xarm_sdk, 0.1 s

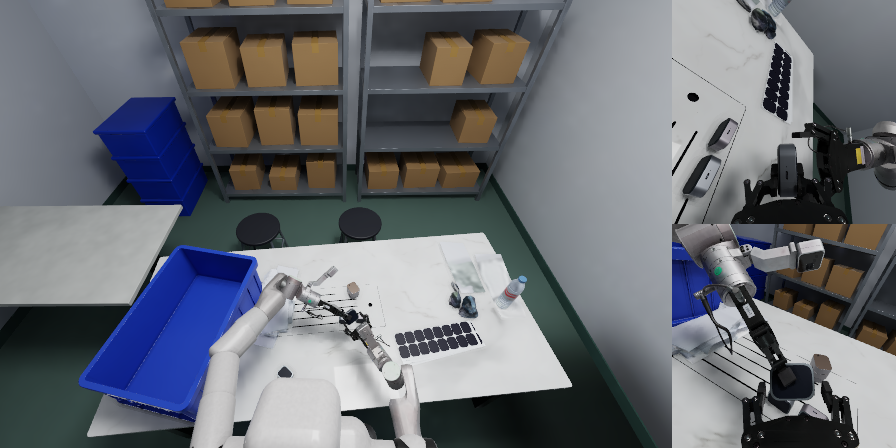R 448 -132 166, 86 45 -24, 50 -84 21, 69. L 474 -106 162, -24 -86 -46, -65 -20 73, 22. Camera -48 -69 1257, 68 0 -73, -1 -100 -1
right.set_servo_cartesian([448.4, -132.3, 166.0, 139.0, -71.2, 70.2])
right.set_gripper_position(839)
left.set_servo_cartesian([473.8, -106.1, 161.9, 121.9, -30.6, -33.5])
left.set_gripper_position(266)

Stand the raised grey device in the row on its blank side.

right.set_servo_cartesian([428.0, -142.0, 168.1, 139.8, -70.9, 69.7])
right.set_gripper_position(850)
left.set_servo_cartesian([478.1, -98.7, 154.8, 126.3, -32.9, -36.9])
left.set_gripper_position(135)
